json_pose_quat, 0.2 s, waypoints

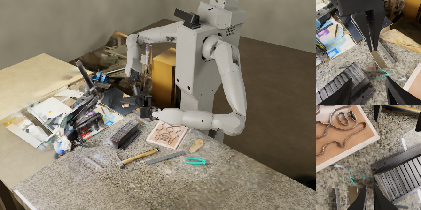R 415 -85 160, 11 59 -80, 99 2 14, 8. L 442 0 190, -16 -85 -50, -95 27 -17, 44. Camera 1234 1320 1295, -46 -68 -56, -83 56 0
{"right": {"position": [0.415, -0.085, 0.160], "rotation": [0.173, -0.649, -0.691, -0.266], "gripper": 0.008}, "left": {"position": [0.442, 0.000, 0.190], "rotation": [0.350, 0.487, -0.717, 0.356], "gripper": 0.044}}

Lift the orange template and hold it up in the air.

{"right": {"position": [0.423, -0.123, 0.148], "rotation": [0.179, -0.612, -0.730, -0.248], "gripper": 0.014}, "left": {"position": [0.441, 0.000, 0.191], "rotation": [0.353, 0.489, -0.715, 0.355], "gripper": 0.045}}
